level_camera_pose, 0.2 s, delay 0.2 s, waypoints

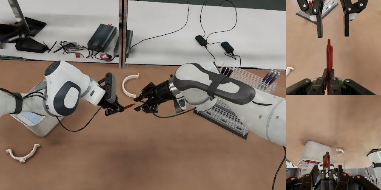R 47 783 494, -76 65 -7, 8 -1 -100, 44. L -24 832 499, 64 77 4, 6 0 -100, 9. Camera 1097, 7 82 57, 100 -9 0
R512696374424565493508499400044 L494708375564577504506500400009

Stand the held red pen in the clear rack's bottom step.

R508700376423564495506500400044 L494708375564577504506500400000
